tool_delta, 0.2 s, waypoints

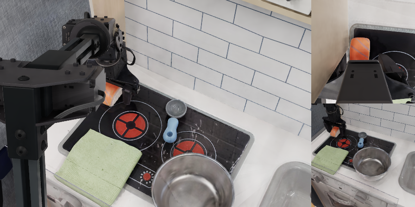R -75 588 474, 1 100 7, 91 2 -42, 56. Camera 616, 0 80 60, 100 0 0

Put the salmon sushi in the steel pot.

R500499500501500500460
